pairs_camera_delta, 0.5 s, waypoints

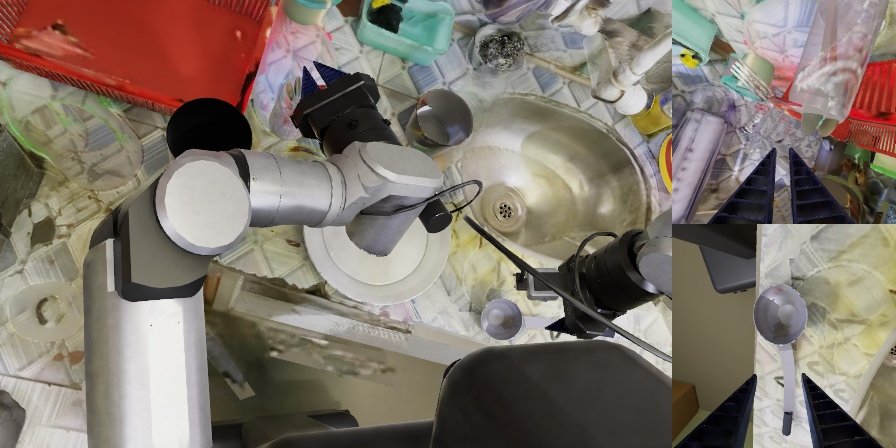R 342 143 859, -28 43 86, 5 -89 46, 46. L -34 -226 781, -35 -68 64, -88 47 1, 15. Camera 842, 26 -25 -93

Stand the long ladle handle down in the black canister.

R: position x=+0 y=+0 z=+0 rotation rx=+0.0 ry=-0.1 rz=+0.0 grip=-1 | L: position x=-71 y=-45 z=-39 rotation rx=-0.4 ry=+17.7 rz=-27.9 grip=+1
